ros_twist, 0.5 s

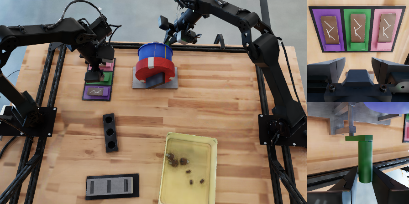R 347 -35 82, -19 55 -81, -2 83 56, 16. L 209 220 77, 0 -17 -99, 100 -1 0, 51. Camera -232 -10 863, 37 3 -93, 4 -100 -1

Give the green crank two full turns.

right_twist: {linear: {x: 0.001, y: -0.043, z: -0.030}, angular: {x: 0.00, y: 0.00, z: 0.00}}
right_gripper: {position: 0.015}
left_twist: {linear: {x: 0.000, y: 0.000, z: 0.000}, angular: {x: 0.00, y: 0.00, z: 0.00}}
left_gripper: {position: 0.052}
